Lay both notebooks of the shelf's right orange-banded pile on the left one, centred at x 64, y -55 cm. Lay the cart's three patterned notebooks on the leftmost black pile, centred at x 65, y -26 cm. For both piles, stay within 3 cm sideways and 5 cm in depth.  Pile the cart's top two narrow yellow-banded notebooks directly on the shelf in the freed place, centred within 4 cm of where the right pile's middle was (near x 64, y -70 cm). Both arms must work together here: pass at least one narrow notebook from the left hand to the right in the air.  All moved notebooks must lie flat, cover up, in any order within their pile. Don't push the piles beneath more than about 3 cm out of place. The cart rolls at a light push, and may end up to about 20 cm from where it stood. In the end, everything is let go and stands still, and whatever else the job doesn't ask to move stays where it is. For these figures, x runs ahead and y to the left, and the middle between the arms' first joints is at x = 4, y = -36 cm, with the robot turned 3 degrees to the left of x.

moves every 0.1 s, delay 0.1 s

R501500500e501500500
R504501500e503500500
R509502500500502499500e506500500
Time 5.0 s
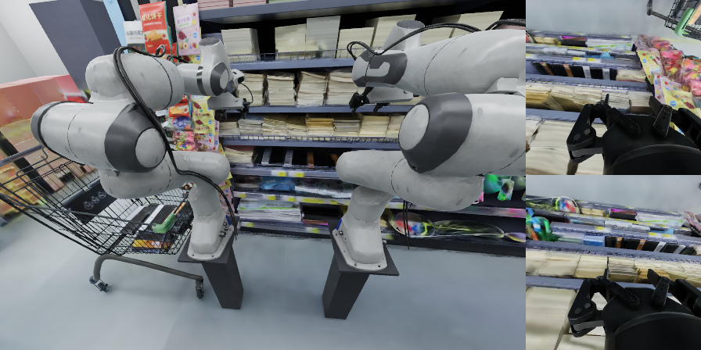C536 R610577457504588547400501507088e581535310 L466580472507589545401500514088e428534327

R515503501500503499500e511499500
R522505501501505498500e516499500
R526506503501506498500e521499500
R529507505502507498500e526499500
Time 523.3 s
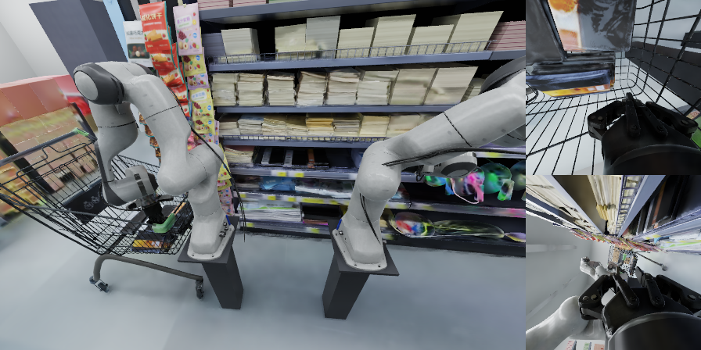C536 R623627438403499523502599513041e650538355 L371693393520592465593471476001e392524406

R454495468492473500506e490483534 L498530504
R459495470493476500506e489484531 L498525505
R465495471495479500505 L497521505
R477496473497485500500 L497516503
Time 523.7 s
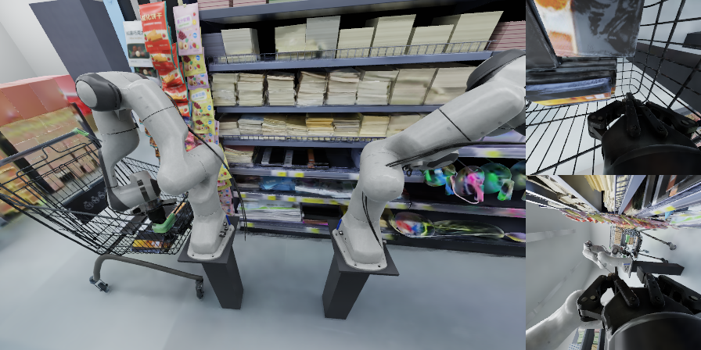C536 R610626434400501499501600505048e649535363 L372699394520592465592471476001e387530411

R482496474497488501500 L497514502
R486495475498490501500 L498512502
R487495476498490502500 L498511503
R487495478499491502500 L498511503
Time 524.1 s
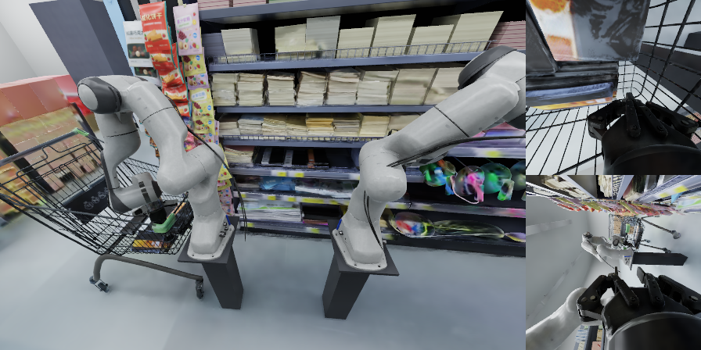C536 R605626432401502490501600502048e648534368 L372701395520591465592471476001e385532413

R487496479499491502500 L498510503
R488496479499491502500 L499510503
R489496479499491502500 L499510503
R489495479499491502500 L499510503
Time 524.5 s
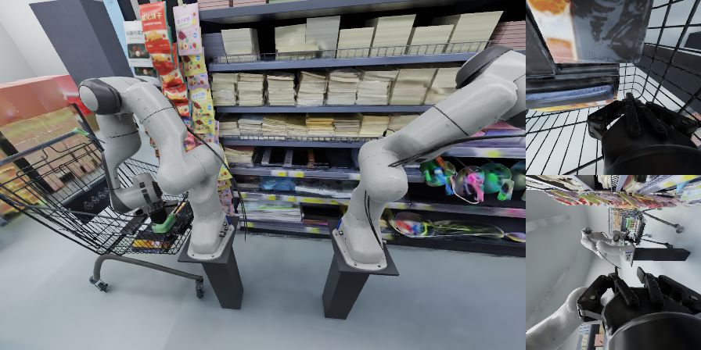C536 R602626431401502484502600500048e648534369 L372702395520591465592471476001e384533414

R493495481500493502500e493493506 L499509503
R495495482500495502500 L499508502
R498496482500496502500 L499507502
R500496482500497502500 L499506502
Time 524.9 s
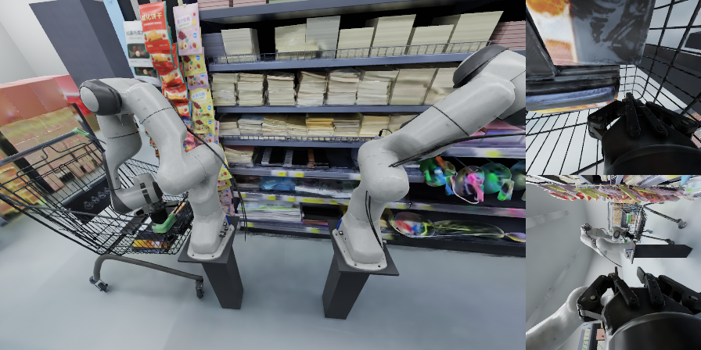C536 R600626431402502480502600499048e648533371 L372703396519592465593471476001e384534415

R500495482500497502500 L499505501
R500495482501497503500 L499504500
R500497484501498502500 L499502499
R500499489 L499501498
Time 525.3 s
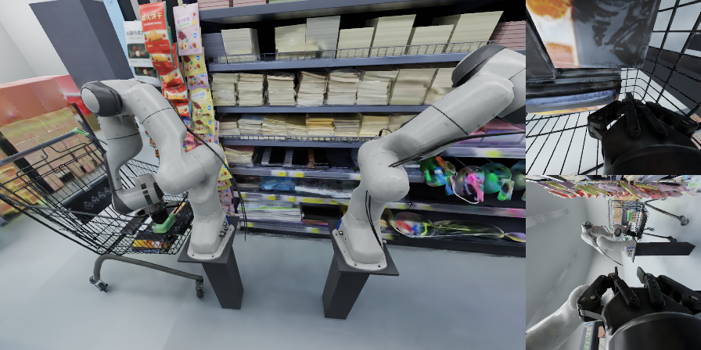C536 R600625428402500478501600498048e647532371 L372705396519592465593472476001e383535416

R500500494 L499499498
R500500497
hold
hold
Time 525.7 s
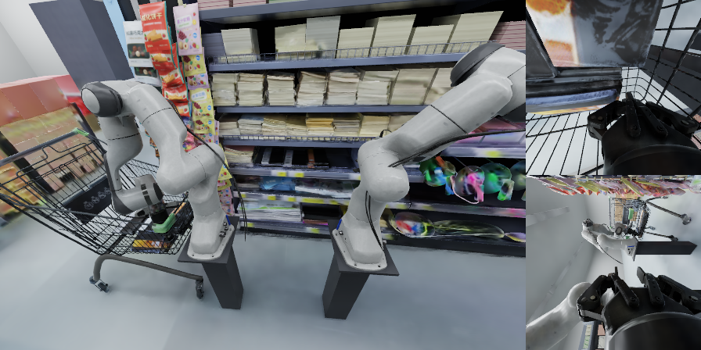C536 R600625426402500478500600499048e646532371 L371705396519592464593472476001e383536416

hold
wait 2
L500501499500500501499
L499503498500500502499
L500505498
